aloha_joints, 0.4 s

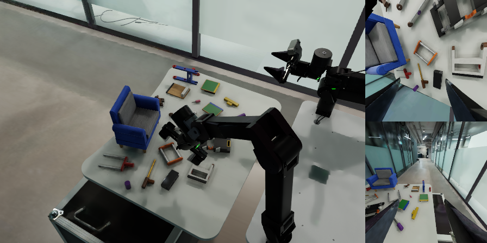R joints 3 1 0 1 4 0, 248 -291 236, 100 1 -6, 1 -100 2, 94. L joints -18 102 64 -23 -1 77, 402 172 118, 44 -14 -89, -89 5 -45, 93. Camera 58 757 1024, 32 -58 -75, -88 -48 0
[-0.316, 1.776, 1.114, -0.410, -0.009, 1.340, 0.99, 0.046, 0.025, -0.009, 0.009, 0.062, 0.001, 1.00]

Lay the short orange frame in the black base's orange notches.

[-0.395, 2.022, 1.431, -0.674, -0.154, 1.506, 0.99, 0.046, 0.025, -0.009, 0.009, 0.062, 0.001, 1.00]
